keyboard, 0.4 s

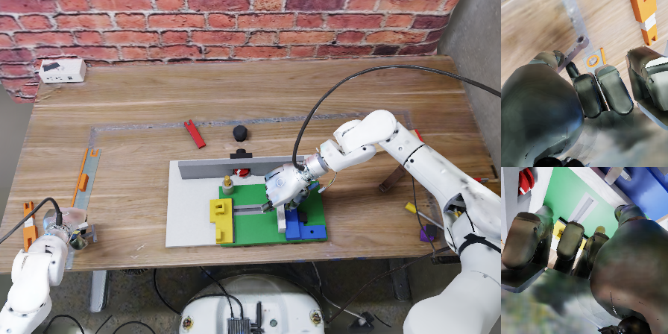R 78 1014 436, -2 97 -24, 100 3 4, 25, tips 42 -143 239, 43 -177 239, 32 -140 150, 53 -143 142, 67 -149 120. L -448 1065 376, -2 100 -2, -36 1 93, 7, tips -2 157 232, -3 175 232, 4 149 142, 22 154 132, 41 162 118. Camera 1123, 0 88 48, 100 0 0

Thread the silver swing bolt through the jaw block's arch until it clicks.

L> d43 r15 w9 e2 l1 x7
